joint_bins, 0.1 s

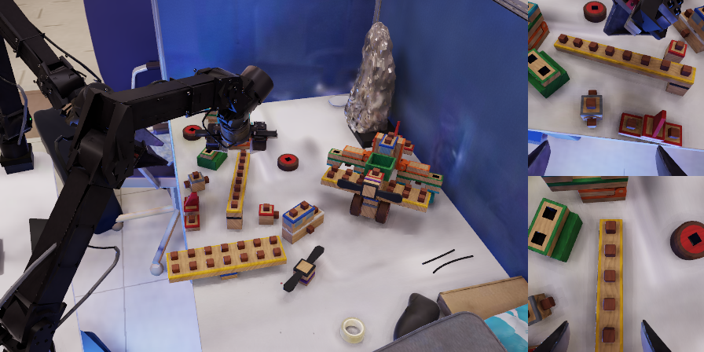R joints 28 132 121 -52 -16 -32, 460 5 109, 21 45 -87, 90 -43 0, 51. L joints -55 89 54 -14 -40 -39, 295 35 130, 77 -12 -63, -9 -99 7, 76. Camera 161 -819 740, 31 71 -63, 92 -40 0

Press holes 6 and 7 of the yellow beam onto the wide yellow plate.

128 129 122 138 126 129 149 128 128 128 128 128 128 225
